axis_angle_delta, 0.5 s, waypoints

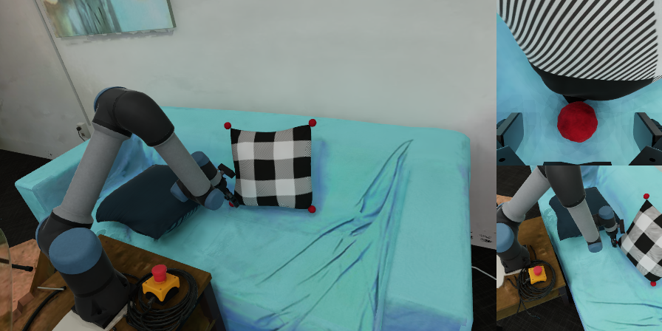R 627 -42 32, 33 -15 -93, -43 -90 0, 85. Camera -280 -764 905, 71 47 -52, 47 -87 -15

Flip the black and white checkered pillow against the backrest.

position: 0.4 -0.2 -0.8; rotation: -0.30 -0.95 0.01 0.6; gripper: 4.5
